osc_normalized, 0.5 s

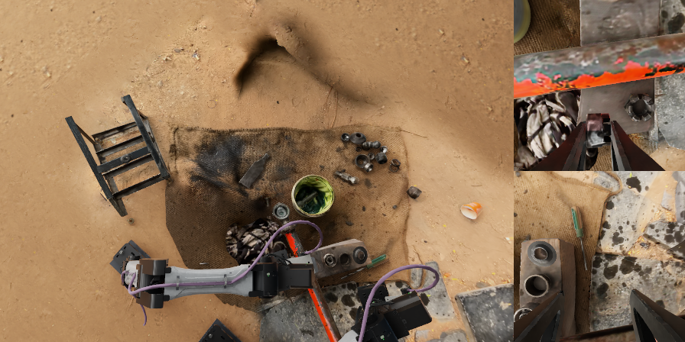R 401 -389 266, 33 -23 -92, -58 -82 0, 53. L 314 -160 175, 23 -18 -96, -58 -81 1, 19. Camera 301 -58 1100, 20 16 -97, 63 -77 0

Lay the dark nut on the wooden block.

[0.000, 0.000, 0.000, 0.000, 0.000, 0.000, -0.17, 0.000, 0.000, 0.000, 0.000, 0.000, 0.000, 0.65]
